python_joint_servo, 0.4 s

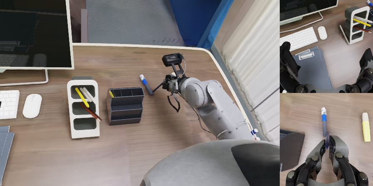R joints -64 -74 63 -97 -73 17 57, 542 -127 150, 73 16 -67, 21 -98 0, 6. L joints 102 -54 -145 -120 10 -31 -79, 354 448 365, 76 -32 -56, -36 -93 3, 121. Camera 20 205 835, 55 -25 -80, -18 -97 18
right.servo_j([-1.123, -1.283, 1.101, -1.701, -1.274, 0.293, 1.002])
right.gripper.move(0.006)
left.servo_j([1.779, -0.944, -2.532, -2.094, 0.183, -0.545, -1.378])
left.gripper.move(0.121)

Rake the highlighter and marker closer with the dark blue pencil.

right.servo_j([-0.953, -1.281, 1.083, -1.860, -1.244, 0.267, 1.373])
right.gripper.move(0.000)
